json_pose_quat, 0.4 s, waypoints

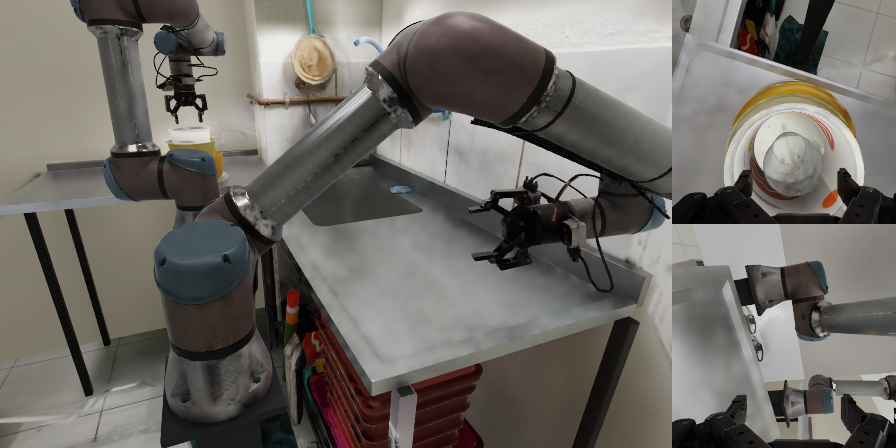R 478 -230 151, -89 41 -18, -11 19 98, 88. L 4 828 253, 0 0 -100, -97 -26 0, 82. Camera 8 -755 442, 33 87 -38, 94 -35 0
{"right": {"position": [0.478, -0.230, 0.151], "rotation": [0.380, 0.371, -0.673, -0.515], "gripper": 0.088}, "left": {"position": [0.004, 0.828, 0.253], "rotation": [0.003, 0.792, -0.610, 0.000], "gripper": 0.082}}

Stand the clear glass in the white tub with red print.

{"left": {"position": [0.004, 0.827, 0.287], "rotation": [0.002, 0.792, -0.610, 0.000]}}
